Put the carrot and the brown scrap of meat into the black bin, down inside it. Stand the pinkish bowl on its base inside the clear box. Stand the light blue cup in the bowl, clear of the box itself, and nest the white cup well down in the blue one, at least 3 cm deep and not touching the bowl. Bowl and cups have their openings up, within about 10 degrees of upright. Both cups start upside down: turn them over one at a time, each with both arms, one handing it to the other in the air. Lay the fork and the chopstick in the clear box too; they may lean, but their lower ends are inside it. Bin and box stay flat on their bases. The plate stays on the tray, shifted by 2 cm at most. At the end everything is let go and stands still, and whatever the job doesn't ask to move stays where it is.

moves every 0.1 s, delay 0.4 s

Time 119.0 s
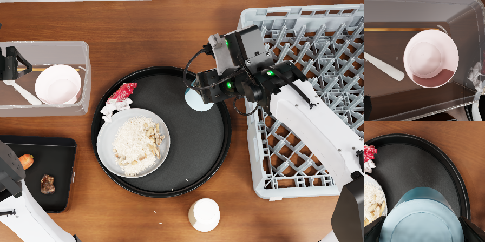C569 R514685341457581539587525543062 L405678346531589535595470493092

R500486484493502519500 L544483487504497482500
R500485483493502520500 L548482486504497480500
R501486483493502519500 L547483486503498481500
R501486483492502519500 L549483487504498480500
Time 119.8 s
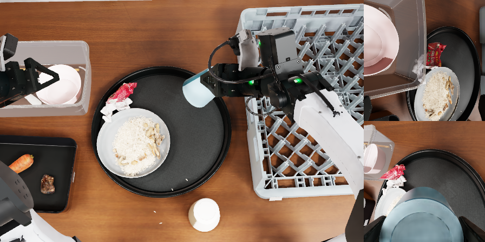C569 R516679341434564539575559530062 L426675336557572540578438500092

R501487482492501519500 L547485483501498480500
R502487481491501519500 L548484482501498478500
R502487481490501520500 L550485481501498477500
R502488482491501518500 L547487480499499478500
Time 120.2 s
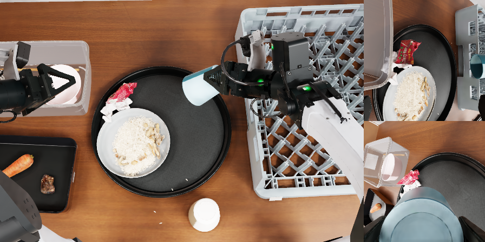C569 R517676341425553540565572524062 L438673333567560543567426500092

R502489481490501519500 L548487478497499476500
R501490481490501520500 L549487478497499475500
R502492481489500518500 L546489476494499476500
R502494481487500518500 L547490473491500474500
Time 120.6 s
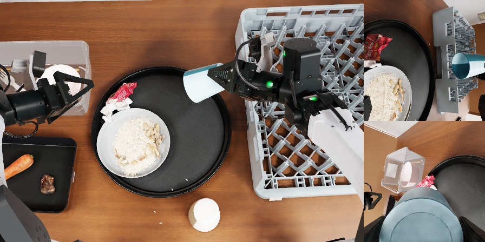C569 R518673340419540542552584519062 L449671329575547548554416498092

R502493482488501519500 L547493473490500473500
R501494483489501517500 L544497472486501474500
R501498483487501518500 L544501471481501472500
R501499485487501519500 L545503475482500472500
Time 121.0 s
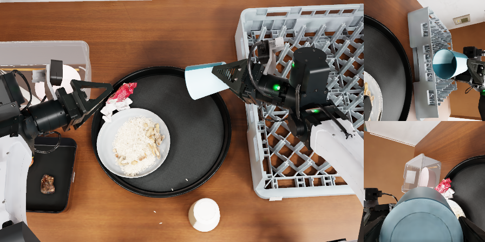C569 R519670340414527544536592515062 L461668326580530552540409491092

R501503487486501516500 L538507479481499476500
R496514489483500512500 L536512489478498481500
R492518491485500510500 L536512499483496487500
R489517493488500509500 L539511504488496490500
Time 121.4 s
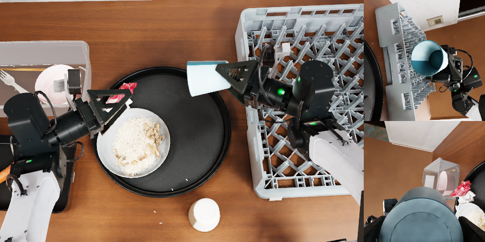C569 R519665338412510547519597514062 L474663321585509552521404483092

R484520493489500506500 L534514510490494494500
R484522494490500503500 L527514513492494496500
R486521494493500501500 L520510514495494498500
R488518495495500500500 L516503514499495499500
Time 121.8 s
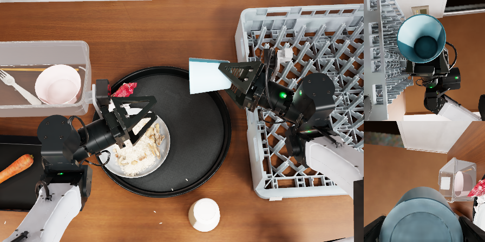C569 R519664337412501548505600507062 L488664317588500548504400494092

R491515494496500500500 L512497511501496499500
R494512494497500500500 L509495511502496499500
R497509494 L506496510502497499500
R497509493497500499500 L505496509502498499500
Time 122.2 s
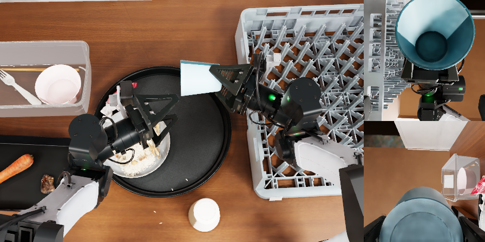C569 R514668338412500548501600502062 L498669320587502549501400503092

R497509492497499499500 L505497508
R497508492497499499500 L506496507
R497508492497499499500 L506496507
R497508492497499499500 L506496505
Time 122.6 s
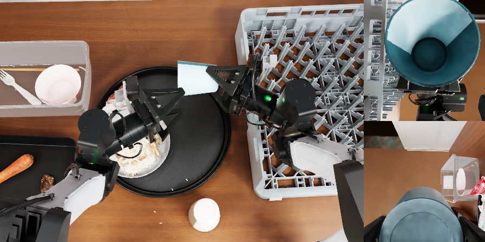C569 R513669338413500548501600502062 L500670324586502551501400503092

R497508492497499499500 L505495503
R497508492497499499500 L504495500
R497508492497499499500 L504494499
R498507492 L504494499
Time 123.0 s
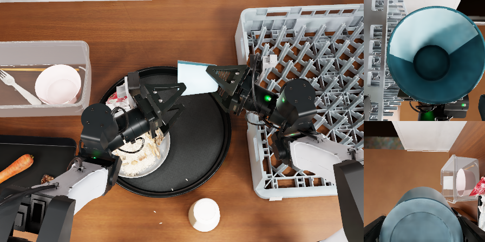C569 R513669338413500549501600502062 L501671327585502552501400503092

R499503495 L504494499
R500499497 L504494498
R500498498 L504495498
R500498498 L503495498
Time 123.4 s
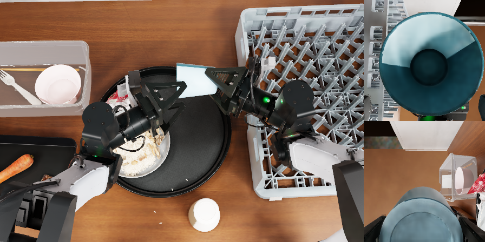C569 R512670337412501548501600500062 L501671328585502552501400503092

R500498498 L503495498
R500498498 L503495498
R500498498 L503495498
R500498498 L503495498
R500498498 L503495498
R500497498 L503495498
R500497499 L503496498
R500496499 L502497499
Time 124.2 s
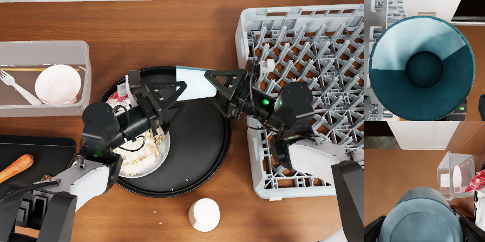C569 R512672337412502548501600498062 L501671328585502552501400502092

R500496499 L501497499
R500496499 L500497499
R500496499 L500497499
R500496499 L500497499
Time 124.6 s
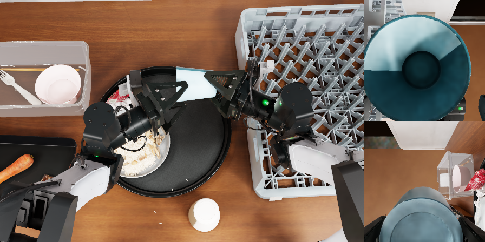C569 R512672336412502548502600498062 L502670328585501552501400502092

R500497500 L500497499
L500498499
L500497499
L500498499
L500498499
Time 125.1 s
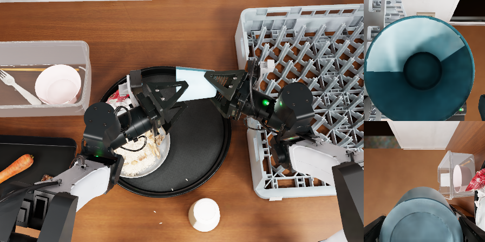C569 R512672336412502548501600498062 L502670328585501552500400502092

L499499505
L499500512
L498501517
L498503517
L498503514
L497502511
L496502510
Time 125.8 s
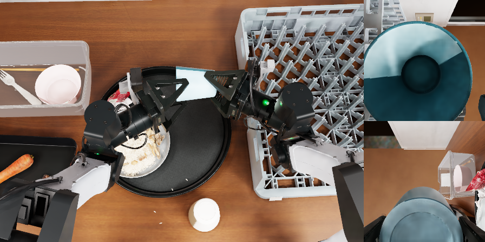C569 R512671336412502548501600499062 L502670330585501552500400501092

L496502509
L496503510
L496503510
L497504507
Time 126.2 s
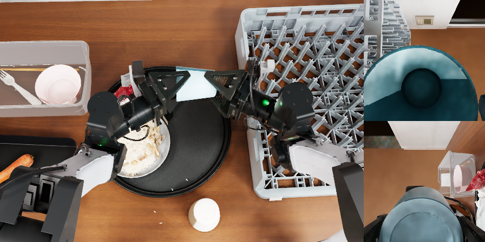C569 R512671336412502548501600499062 L503670334585500552500400501092

L497504504
L497504501
L497505501
L497504501
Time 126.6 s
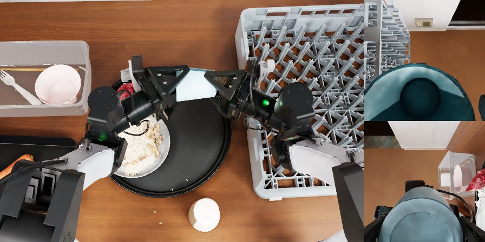C569 R512671336412502548501600499062 L503669337585500553500400500092

L497504501
L497504501
L497504501
L497504501
L498504501
L499503500
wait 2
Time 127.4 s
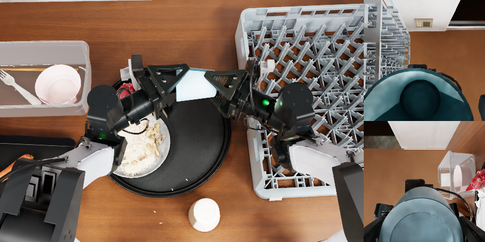C569 R512671336412502548501600499062 L502669337585500553500400500092

hold
L500501500500500500495
L500501500500500500495
L500501500500500500492
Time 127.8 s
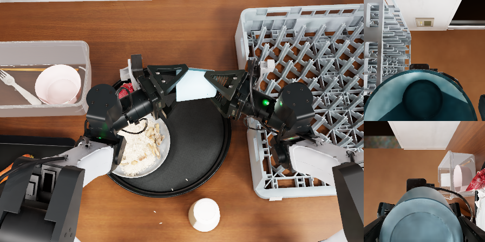C569 R512671336412502548501600499062 L502670337585500552500400501092

L500500500500500500492
L500500500500500500492
L500499500500500500492
L500498500500500500492
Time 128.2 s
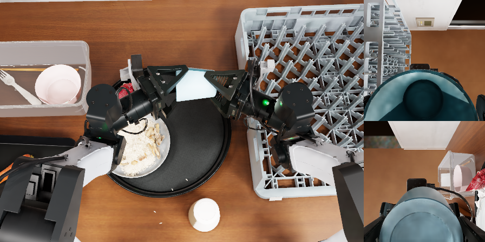C569 R512671336412502548501600499062 L502670337585501552500400501087

L500497500501500500492
L500496500501500499492
L500496500501500499495
L500496500501500500495
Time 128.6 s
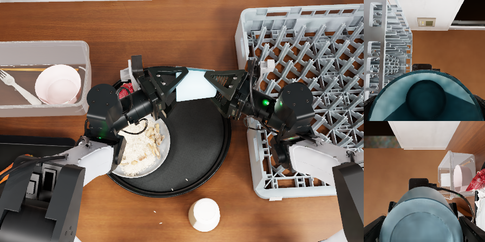C569 R512671336412502548501600499062 L502671337585502552500400502076

L500496500501500500506
L500496500
R500500500500500500531 L500496500
R500500500500500500532 L500496500
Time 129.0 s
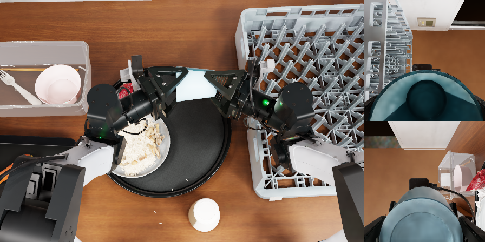C569 R512671336412502548501600499062 L502671337585502552500400502075

R500500500500500500517 L500496500
L500496500
L500496500
L500497499
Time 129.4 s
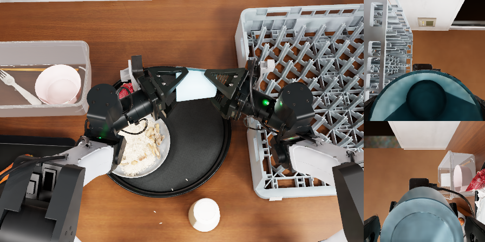C569 R512671336412502548501600499084 L502671337585502552500400503075

R512500495 L487494499
R523500490 L474493499
R533501481501499499500 L468491499502500505500
R538502472502497498500 L470489497502502510500
R528502472502495497500 L481483496507503510500
R516504469505491492500 L482478498512504515500
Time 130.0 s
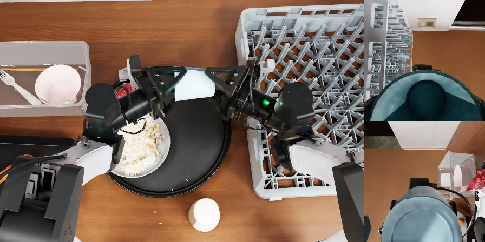C569 R513671336413502548501600499093 L500672338585502553500400503075

R507507466507488487500 L481483500510504520500
R503507462512486484500 L476484502512504525500
R502504461518485483500 L474479506517505527500
R501502462521485482500 L474480507518505529500
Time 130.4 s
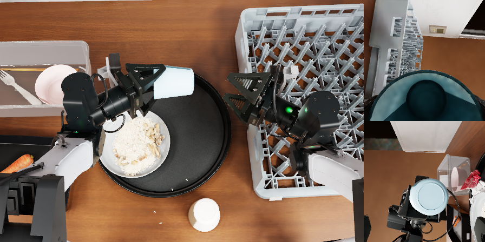C569 R524670332413503549503600500093 L489673339584513553508401512075

R501500465523485482500 L473483509518504530500
R501495469525484483500 L471486511517504531500
R501491473527484483500 L469488513515503531500
R500492473527484484500 L467492514512503531500
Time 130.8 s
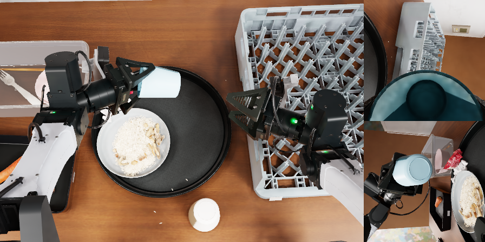C569 R525674323410515540517599501093 L482673339581532549526405518075

R500493474527484484500 L467499514509502531500
R499496474526484483500 L466503514507502531500
R499498475525485483500 L465504513506502531500
R500499476524485482500 L464503513505501532500
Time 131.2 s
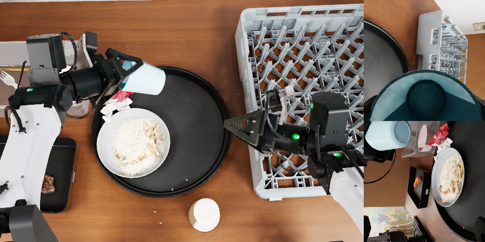C569 R525677310409532528537592515093 L473668341571551549553416509075

R500500476522486482500 L463503512504501532500
R500501476521486482500 L463503511503501532500
R501502476520487482500 L462504511502501531500
R502503476518487482500 L462504511501500531500
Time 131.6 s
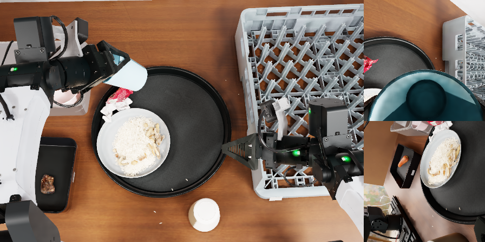C569 R525677300412544520548579537093 L464667344556566550574433505075

R503504476517488482500 L461504510500500531500
R503504477516488482500 L461503509500500531500
R503504477516489482500 L462503508500500532500
R503504478515490482500 L458503509499500528500
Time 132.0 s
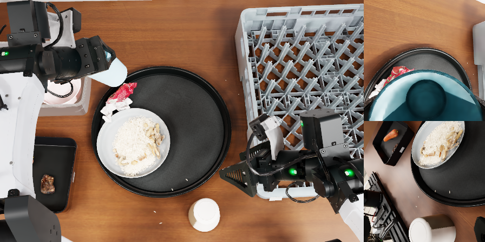C569 R524678290420557515555561557093 L455666347536578551590456503075

R504505479514491482500 L453503509499500524500
R505504488510495487500 L462504507499500517500
R505505492509497488496 L460506506499500512500
R504505492508497488500 L459506508499501507500
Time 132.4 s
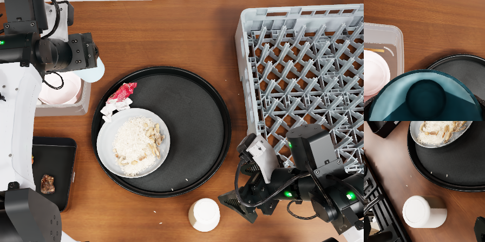C569 R524679281428568513554543572093 L445666350517584552598479503075

R503505488508496488500 L454506510499501505500
R503503494506499492500 L469506506499502504500
R503505494507499490500 L481517505499504502500
R502507492508497487500 L487525505500504501500
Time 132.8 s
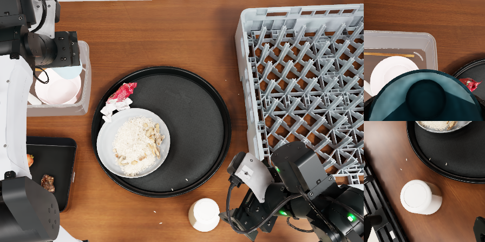C569 R524680274439578515551524583091 L432667353501585552600496504075

R501506494506498489500 L489525504499503500500
R499511498505502492500 L495536497496503499500
R497516499503504495500 L501538497496503499500
R495520497502503496500 L503538496496503499500
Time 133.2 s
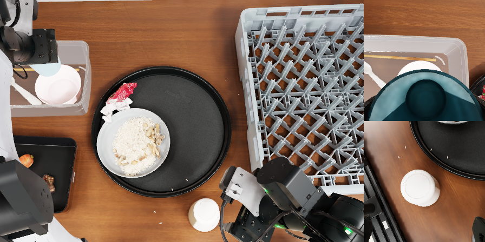C569 R524682270447583517545510589090 L420668356498585553600500505075

R499525496500504495500 L503533495496502499500
R500525497498504495500 L502529495497501500500
R500522500498505496500 L502527495497501500500
R500521501498504497500 L502524494496501500500
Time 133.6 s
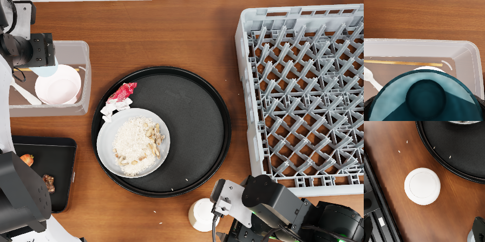C569 R522683268451585521540501592090 L418675357498584554600500504075

R501520500497504497500 L502522495496501500500
R501520499497503498500 L502521496497501500500
R501520498497503498500 L502524495497501500500
R502519498497503498500 L502524494496501500500
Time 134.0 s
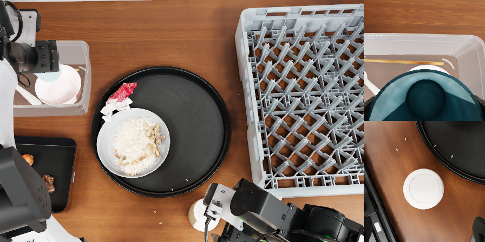C569 R520687268453586522541498591090 L418681357498584554600500503075

R503516497497502497500 L502520494496501500500
R503514497497502497500 L502516495497501500500
R503513497497502498500 L502515495497501500500
R503512497497502498500 L502515495496501500500
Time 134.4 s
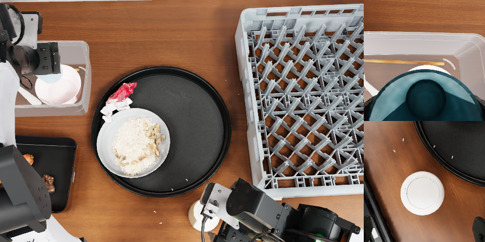C569 R519690268453586523541498591090 L418683357498584554600500503075

R504511497497503498500 L502515495496501500500
R504512497497503498500 L502514495497501500500
R504512497497502498500 L502514495497501500500
R504512497497502498500 L502514495497501500500
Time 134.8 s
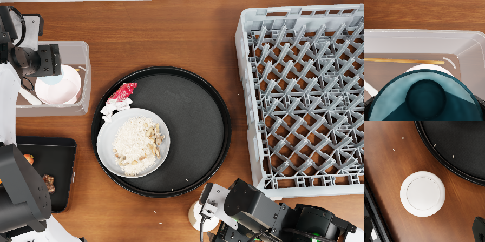C569 R519691268454586523541498591090 L418684357498584554600500503075

R504512497497502498500 L502514495497501500500
R504511497497502498500 L502514495497501500500
R504512497497502498500 L502513495497501500500
R504512497497502498500 L501511496497501500500
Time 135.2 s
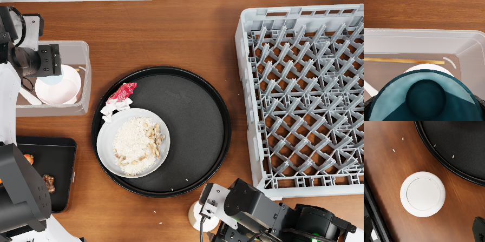C569 R518691268454586523541498591090 L418684357498584554600500503075

R504512497497502498500 L501507498
R504512497497502498500 L500505498
R504512497497502498500 L500505498
R503509497498502498500 L500505498
R502505498 L500505498
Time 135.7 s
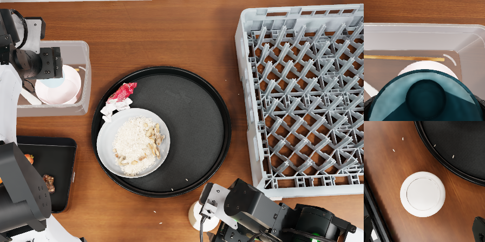C569 R518691268454586523541498591090 L418686356499585552600500503075

R501502499 L500505498
L501505498
L501505498
L500504498
